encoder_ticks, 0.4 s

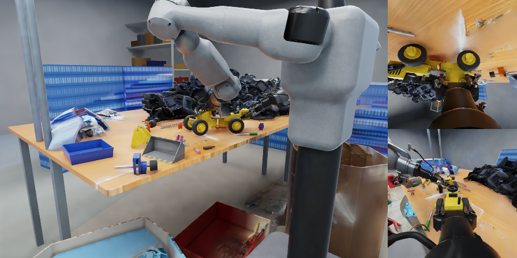R joints -50 -3 -17 121 66 3 -10, 426 -195 68, 60 64 -49, 73 -69 -1, 56. L joints 140 62 -82 -117 69 19 47, 534 -50 84, 76 -42 -50, 45 89 -6, 78. Camera -249 853 295, 67 -71 -23, -73 -68 0
1481,2016,1857,3421,2803,2088,1931,56,3646,2754,1111,713,2827,2262,2579,78

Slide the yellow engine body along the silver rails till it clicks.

1481,2028,1856,3424,2800,2102,1946,15,3637,2761,1105,698,2819,2247,2582,37
